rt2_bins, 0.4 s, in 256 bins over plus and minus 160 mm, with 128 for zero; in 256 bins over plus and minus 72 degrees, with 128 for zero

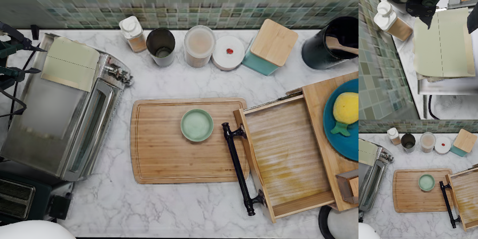R 665 367 367, 27 -11 -96, -89 36 -29, 46. Camera 506 33 946, 4 2 -100, 0 -100 -2

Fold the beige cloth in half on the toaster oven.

1 128 128 128 128 128 128 126
